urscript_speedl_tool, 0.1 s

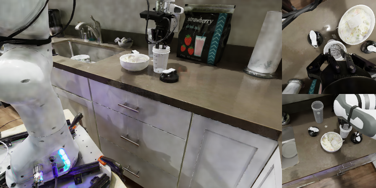R 103 228 847, -4 100 0, -61 -2 79, 46. Camera 352, 0 51 86, 100 0 0

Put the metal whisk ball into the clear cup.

speedl(in_tool([0.000, 0.000, 0.000, 0.00, 0.00, 0.00]), a=5)
rq_move(240)
